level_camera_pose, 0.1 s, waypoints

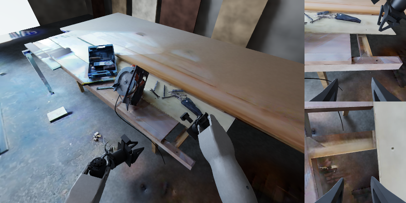R 225 730 490, -6 93 37, 74 -21 64, 37. L -68 675 373, 72 31 63, 67 -8 -73, 45. Base. Camera 812, 0 70 71, 100 1 0
R556682373494593537574479564037 L483669343572531563567492427045 B500500500

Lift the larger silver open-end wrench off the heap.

R550680375492593535570481568038 L486667342572531563567492427046
